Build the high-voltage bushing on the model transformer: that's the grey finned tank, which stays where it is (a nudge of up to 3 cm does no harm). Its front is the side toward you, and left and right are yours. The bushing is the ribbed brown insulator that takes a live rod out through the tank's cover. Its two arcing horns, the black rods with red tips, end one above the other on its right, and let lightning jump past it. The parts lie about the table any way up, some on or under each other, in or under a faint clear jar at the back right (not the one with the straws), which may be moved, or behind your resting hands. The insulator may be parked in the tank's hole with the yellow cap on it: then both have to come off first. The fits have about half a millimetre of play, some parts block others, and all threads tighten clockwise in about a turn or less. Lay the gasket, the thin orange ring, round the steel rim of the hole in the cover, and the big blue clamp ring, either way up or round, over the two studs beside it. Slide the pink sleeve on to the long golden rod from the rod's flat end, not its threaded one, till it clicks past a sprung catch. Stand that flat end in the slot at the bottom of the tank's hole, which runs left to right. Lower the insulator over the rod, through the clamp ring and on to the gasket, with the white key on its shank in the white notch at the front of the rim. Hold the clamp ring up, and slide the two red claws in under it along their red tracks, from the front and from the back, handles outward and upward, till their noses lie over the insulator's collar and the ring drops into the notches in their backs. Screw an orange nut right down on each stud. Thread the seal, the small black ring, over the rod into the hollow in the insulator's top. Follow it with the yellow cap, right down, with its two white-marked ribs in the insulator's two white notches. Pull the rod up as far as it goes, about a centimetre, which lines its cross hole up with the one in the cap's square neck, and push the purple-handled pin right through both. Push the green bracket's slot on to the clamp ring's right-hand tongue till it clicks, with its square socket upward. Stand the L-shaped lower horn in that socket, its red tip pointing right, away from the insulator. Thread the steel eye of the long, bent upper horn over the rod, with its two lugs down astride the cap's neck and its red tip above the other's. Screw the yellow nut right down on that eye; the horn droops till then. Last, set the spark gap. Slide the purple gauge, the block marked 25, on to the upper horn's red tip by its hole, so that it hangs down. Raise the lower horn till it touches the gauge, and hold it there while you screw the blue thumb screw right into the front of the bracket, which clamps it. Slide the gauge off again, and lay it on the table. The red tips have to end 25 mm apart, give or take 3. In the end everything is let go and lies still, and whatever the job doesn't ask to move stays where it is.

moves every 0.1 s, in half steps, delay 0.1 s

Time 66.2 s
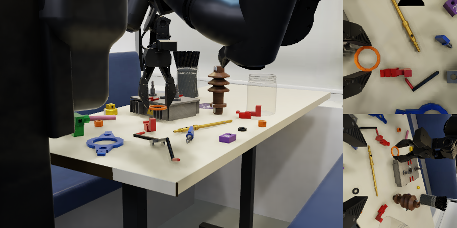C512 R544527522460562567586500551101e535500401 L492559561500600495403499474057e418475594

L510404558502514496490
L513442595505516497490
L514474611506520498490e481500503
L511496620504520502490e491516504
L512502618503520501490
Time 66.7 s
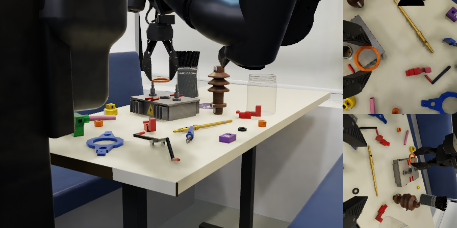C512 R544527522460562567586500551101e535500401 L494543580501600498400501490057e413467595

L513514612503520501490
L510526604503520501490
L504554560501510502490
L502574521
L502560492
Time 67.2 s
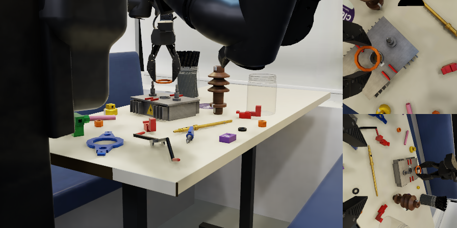C512 R544527522460562567586500551101e535500401 L496549603501600501400501504057e416471595

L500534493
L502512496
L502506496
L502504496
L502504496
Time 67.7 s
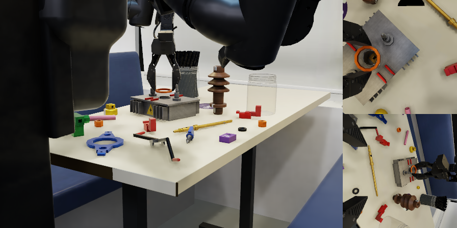C512 R544527522460562567586500551101e535500401 L496555603500600500400500505057e417474594

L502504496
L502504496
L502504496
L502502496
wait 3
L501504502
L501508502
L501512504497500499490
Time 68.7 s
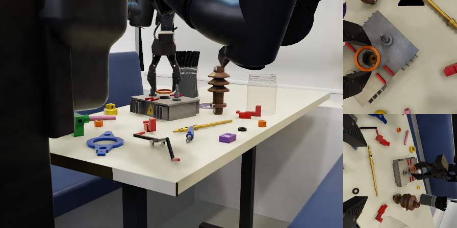C512 R544527522460562567586500551101e535500401 L497556602500600500400500505057e417475594

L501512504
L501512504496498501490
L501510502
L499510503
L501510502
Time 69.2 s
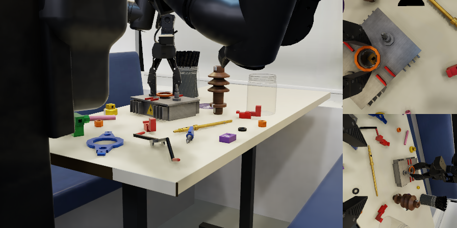C512 R544527522460562567586500551101e535500401 L497559603500600498400500505057e418476594

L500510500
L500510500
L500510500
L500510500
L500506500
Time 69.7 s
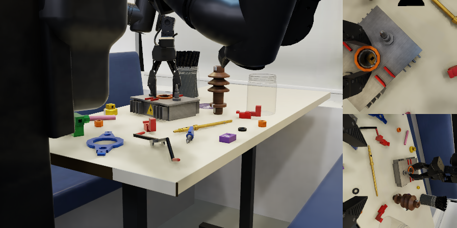C512 R544527522460562567586500551101e535500401 L497561603500600498400500505057e419477594

L500500500
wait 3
L500500500500500500514
L500500500500500500506
hold
hold
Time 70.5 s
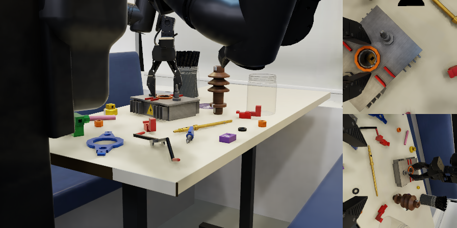C512 R544527522460562567586500551101e535500401 L497561603500600498400500505063e419477594

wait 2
L500486500
L500472500
L490456485496496501500
L482446469492492498500
L463468434487490499500
